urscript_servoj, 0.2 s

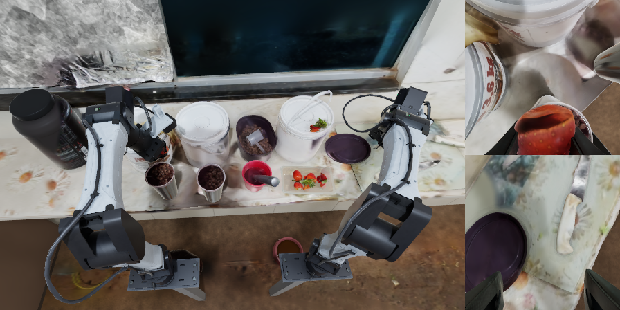R joints -33 85 78 -49 15 25, 294 -471 214, 31 -51 -80, -88 -48 -4, 58. L joints 8 85 86 -76 17 48, 305 221 219, 29 -26 -92, -67 -74 -1, 31. Camera -119 21 836, 54 -2 -84, -5 -100 -1
servoj([-0.5688, 1.4767, 1.3605, -0.8589, 0.2684, 0.4315]) # right
rq_move(104) # right
servoj([0.1345, 1.4767, 1.5067, -1.3313, 0.2982, 0.8334]) # left
rq_move(175) # left

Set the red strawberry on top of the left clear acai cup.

servoj([-0.3505, 1.3450, 1.3445, -1.0530, 0.2717, 0.4617]) # right
rq_move(103) # right
servoj([0.2453, 1.3623, 1.2910, -1.2774, 0.3607, 0.9867]) # left
rq_move(179) # left
